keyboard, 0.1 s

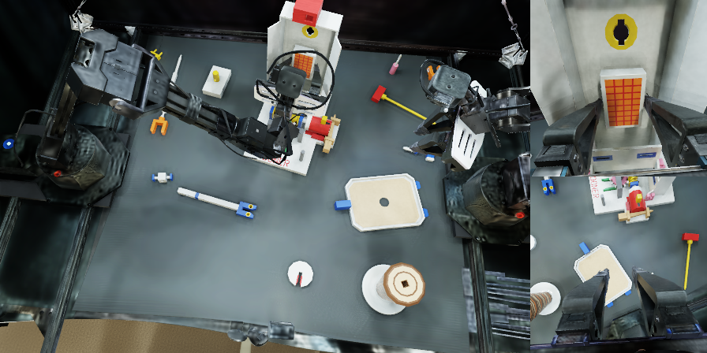R 285 591 313, -48 85 22, 42 0 91, 28. L 89 652 528, 32 -1 95, 95 -1 -33, 50. Camera 802, 1 93 38, 100 -1 0

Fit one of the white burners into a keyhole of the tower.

L> d1 w1 x42
